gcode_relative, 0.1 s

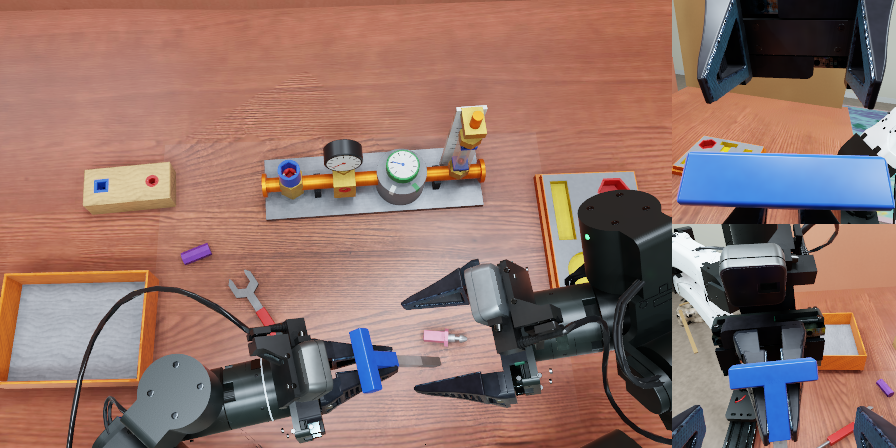R 128 -28 342, -9 96 -27, 99 7 -7, 70. L 119 10 299, 19 -98 -2, -98 -19 5, 14. Camera 37 41 896, 35 1 -94, -3 -100 -2

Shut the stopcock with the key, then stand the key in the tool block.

T1 G91 G1 X0.0 Y0.0 Z0.0 A0.1 B0.1 C-0.1 S69.7
T2 G91 G1 X9.9 Y3.3 Z-2.3 A0.4 B1.3 C3.6 S0.0
